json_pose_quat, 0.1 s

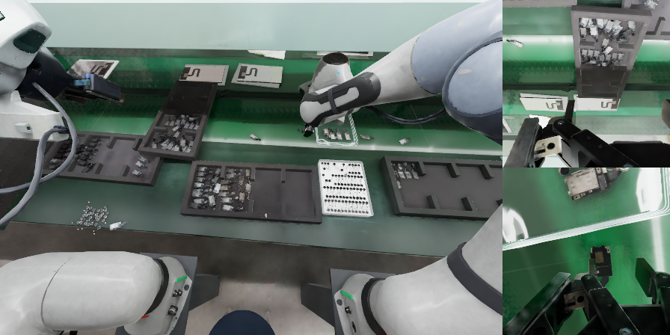R 611 -167 6, 6 1 -100, -97 22 -6, 44. L 350 366 400, 51 -1 -86, 0 100 -2, 88. Camera 43 10 704, 47 7 -88, 8 -100 -3
{"right": {"position": [0.611, -0.167, 0.006], "rotation": [0.024, -0.625, 0.780, -0.016], "gripper": 0.044}, "left": {"position": [0.350, 0.366, 0.400], "rotation": [0.265, -0.004, 0.964, -0.008], "gripper": 0.088}}

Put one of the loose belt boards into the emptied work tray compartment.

{"right": {"position": [0.620, -0.168, 0.002], "rotation": [-0.018, -0.645, 0.764, 0.020]}}
